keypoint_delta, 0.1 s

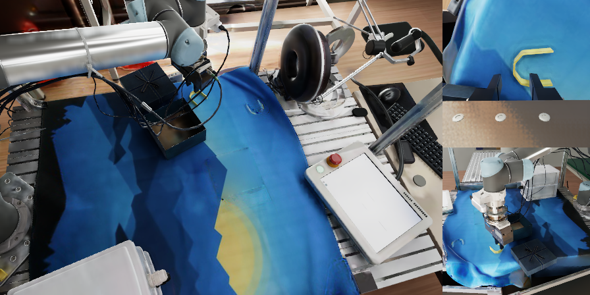R -44 765 623, -1 100 0, 68 0 -73, 33. Camera 815, 6 89 45, 100 -7 0

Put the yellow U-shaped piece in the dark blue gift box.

R500533500503499497497499504
